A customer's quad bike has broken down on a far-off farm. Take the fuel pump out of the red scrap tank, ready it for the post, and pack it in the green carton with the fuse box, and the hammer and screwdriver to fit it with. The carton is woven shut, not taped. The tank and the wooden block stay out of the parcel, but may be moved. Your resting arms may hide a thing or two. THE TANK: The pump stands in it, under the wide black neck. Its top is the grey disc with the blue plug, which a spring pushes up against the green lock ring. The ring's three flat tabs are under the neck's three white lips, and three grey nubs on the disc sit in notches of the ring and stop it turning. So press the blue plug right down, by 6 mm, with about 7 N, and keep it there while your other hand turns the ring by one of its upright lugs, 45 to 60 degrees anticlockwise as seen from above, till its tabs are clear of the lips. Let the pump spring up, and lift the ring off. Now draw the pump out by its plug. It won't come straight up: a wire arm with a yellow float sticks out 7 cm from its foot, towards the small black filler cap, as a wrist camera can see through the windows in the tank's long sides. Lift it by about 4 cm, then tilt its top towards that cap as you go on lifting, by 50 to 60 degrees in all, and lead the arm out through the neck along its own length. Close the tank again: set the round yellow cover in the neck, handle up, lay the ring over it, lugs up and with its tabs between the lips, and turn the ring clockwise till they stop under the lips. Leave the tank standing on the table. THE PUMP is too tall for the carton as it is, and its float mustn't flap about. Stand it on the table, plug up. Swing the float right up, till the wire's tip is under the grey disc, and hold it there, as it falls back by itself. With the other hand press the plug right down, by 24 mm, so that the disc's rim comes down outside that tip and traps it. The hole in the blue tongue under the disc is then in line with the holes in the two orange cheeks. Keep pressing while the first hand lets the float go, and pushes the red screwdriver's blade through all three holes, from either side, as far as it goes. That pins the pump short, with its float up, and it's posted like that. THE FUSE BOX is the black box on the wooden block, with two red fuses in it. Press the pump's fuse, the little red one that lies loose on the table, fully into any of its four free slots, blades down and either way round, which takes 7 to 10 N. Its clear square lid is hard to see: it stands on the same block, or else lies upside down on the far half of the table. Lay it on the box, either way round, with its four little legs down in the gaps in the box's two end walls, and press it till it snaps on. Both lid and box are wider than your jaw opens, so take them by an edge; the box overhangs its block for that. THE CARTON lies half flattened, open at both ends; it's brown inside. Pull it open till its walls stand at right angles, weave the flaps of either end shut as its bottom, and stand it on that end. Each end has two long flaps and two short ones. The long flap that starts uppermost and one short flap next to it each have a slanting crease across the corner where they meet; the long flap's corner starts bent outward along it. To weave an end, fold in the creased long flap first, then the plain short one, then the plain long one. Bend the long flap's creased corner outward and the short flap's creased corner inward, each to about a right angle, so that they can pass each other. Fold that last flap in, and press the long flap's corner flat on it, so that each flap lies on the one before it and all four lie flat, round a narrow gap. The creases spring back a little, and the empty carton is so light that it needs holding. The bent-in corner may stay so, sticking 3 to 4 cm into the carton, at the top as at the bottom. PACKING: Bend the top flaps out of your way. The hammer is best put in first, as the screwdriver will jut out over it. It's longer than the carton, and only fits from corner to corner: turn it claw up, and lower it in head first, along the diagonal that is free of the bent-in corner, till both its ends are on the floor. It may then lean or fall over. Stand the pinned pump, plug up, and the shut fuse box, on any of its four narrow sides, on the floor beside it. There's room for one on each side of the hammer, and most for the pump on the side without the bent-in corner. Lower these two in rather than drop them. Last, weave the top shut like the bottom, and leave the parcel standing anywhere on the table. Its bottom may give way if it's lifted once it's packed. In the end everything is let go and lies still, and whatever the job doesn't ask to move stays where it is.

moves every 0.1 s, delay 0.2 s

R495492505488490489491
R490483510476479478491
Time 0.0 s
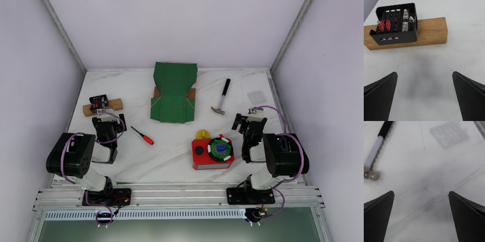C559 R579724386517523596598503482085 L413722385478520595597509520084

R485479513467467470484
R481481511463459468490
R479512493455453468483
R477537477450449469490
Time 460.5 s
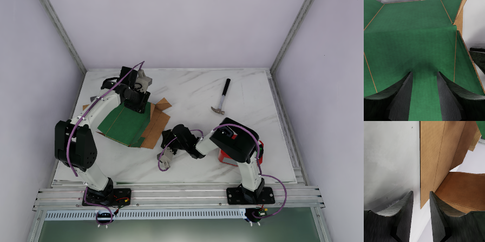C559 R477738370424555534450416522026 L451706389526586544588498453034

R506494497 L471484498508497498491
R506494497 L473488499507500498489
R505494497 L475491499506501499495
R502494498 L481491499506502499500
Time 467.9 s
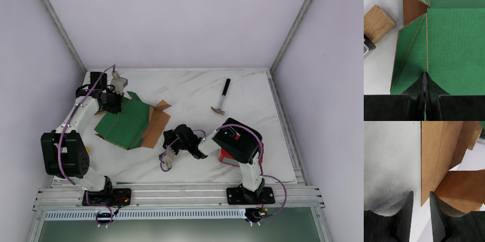C559 R479737369423554534451416522026 L428707389526581552591499458000

L497500493
L493500486
L490500480
L490500473
L492500473
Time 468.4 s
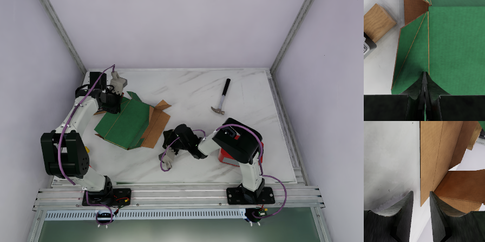C559 R479737369423554534451416522026 L427707388525582552591499458000

L493501477
L493504485
L492506490
L492507493
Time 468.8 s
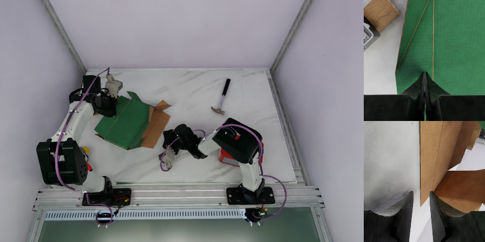C559 R479737369423554534451416522026 L423705383524581554591500459000

L492507495
L496507495
L497507497
L497507498
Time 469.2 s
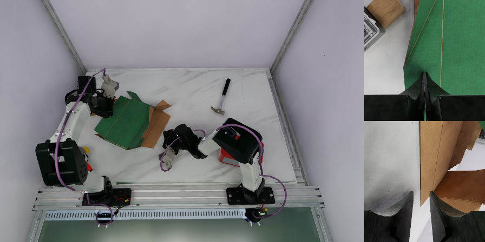C559 R479737369423554534451416522026 L419705383524581554591501459000

L496507498
L494506499
L494504501
L495503501
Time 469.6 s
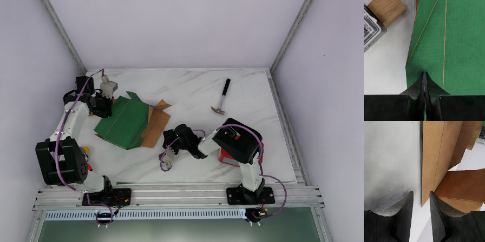C559 R479737369423554534451416522026 L418706383524581553591500459000

L497502500
hold
L501501498
L501501498
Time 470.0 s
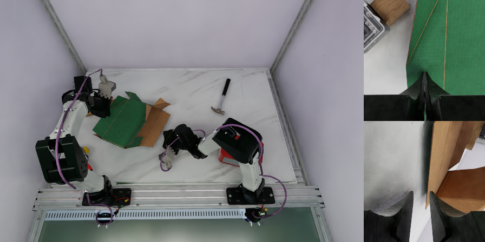C559 R479737369423554534451416522026 L416707384524581553591500459000

L501501499
L501501499
L501501499
L501501499
L501502499
L501502499
L501502499
L501501499
L501502499
L501502499
L501502499
L501502499
L501501499
L501501499
L501501499
hold
hold
L500501499
L500501499
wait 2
R499501500 L499502499
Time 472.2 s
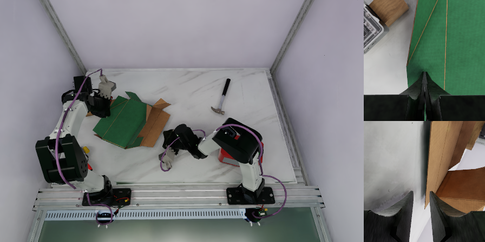C559 R479737369423554534451416522026 L416707384526581553591499458000

R498503500 L498502500
R498504501 L497502500
R497506501 L496502501
R497509501 L496501501
R496511500 L495500502
R494511501 L497499502
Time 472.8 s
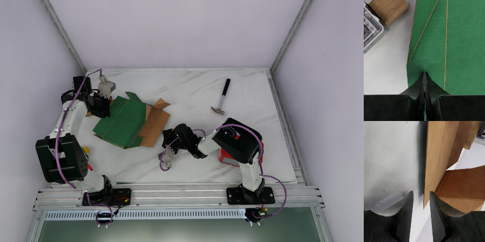C559 R478736370422553534452415521026 L415707384526581552591498458000

R491509502 L498499502
R488507503 L499498501
R489509503 L499498501
R491512502498501497500 L499498501
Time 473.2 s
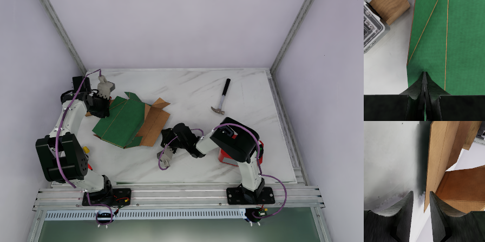C559 R476736371422552534453414521026 L415708384526582552591498458000

R493515500497501496500 L499498501
R495517498497501495500 L499498501
R495517497496500496500 L499498501
R494517496496500496500 L499498501
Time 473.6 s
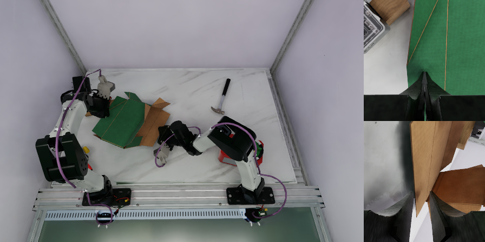C559 R472734374421550536454413519026 L415708384526582552591498458000

R494516496496500496500 L499498501
R496515495496500496500 L499498501
R498515494496500496500 L500498501
R500514494497501496500 L500498501
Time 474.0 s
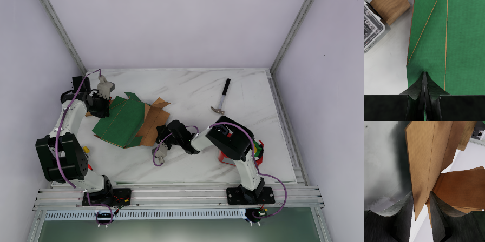C559 R470735375421550536454414520026 L415708384526582552591498458000

R500514494497501496500 L500498501
R500514493497500497500 L500498501
R500514494497500497500 L500498501
R500514494497500497500 L500498501
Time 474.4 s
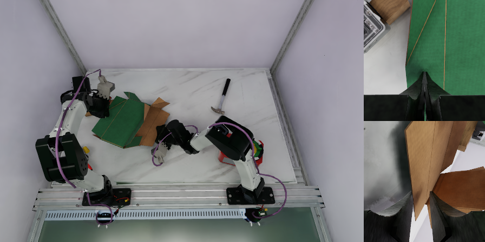C559 R470735376422551536453414520026 L415708384526582552591498458000

R500514494497500497500 L500498501
R500513494497500497500 L500498501
R500513494497500497500
R500513494497500497500
R500512494497500497500
R500512494497500497500
R500511494497500498500
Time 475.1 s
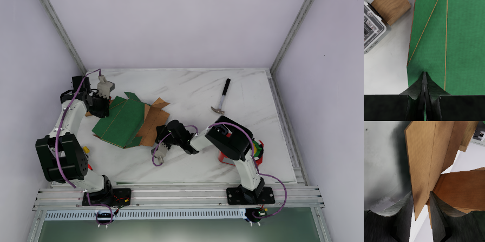C559 R470736375422551535453414520026 L414708384526581552591498458000

R500509495497500498500
R500509495
R500509495
R500508496
